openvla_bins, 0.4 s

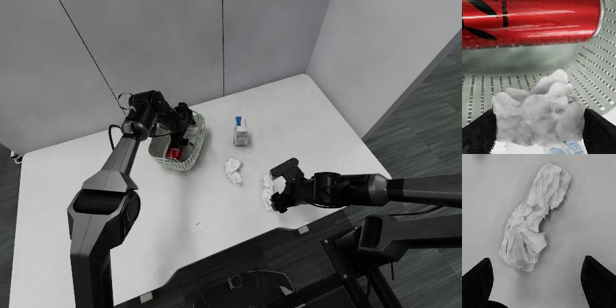R 157 122 666, -20 22 95, 84 -46 28, 67. L -135 -68 736, 29 23 93, 10 -97 20, 66. Camera 717, 0 -50 -87

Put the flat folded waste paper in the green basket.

128 128 128 128 128 128 172 133 128 150 131 136 125 161
